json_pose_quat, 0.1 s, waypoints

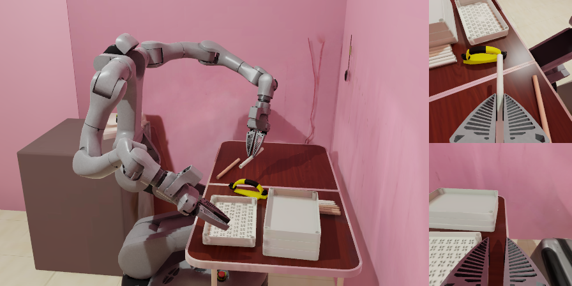R 435 -524 125, 82 1 -58, 0 -100 -1, 31. L 505 108 113, -18 -43 -88, -92 39 0, 13. Camera 530 -1766 849, -10 93 -34, 99 10 0
{"right": {"position": [0.435, -0.524, 0.125], "rotation": [0.004, -0.888, 0.001, -0.459], "gripper": 0.031}, "left": {"position": [0.505, 0.108, 0.113], "rotation": [0.203, 0.537, -0.808, 0.134], "gripper": 0.013}}

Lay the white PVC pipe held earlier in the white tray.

{"right": {"rotation": [0.002, -0.889, 0.001, -0.458], "gripper": 0.032}, "left": {"position": [0.508, 0.089, 0.143], "rotation": [0.196, 0.563, -0.790, 0.144], "gripper": 0.000}}
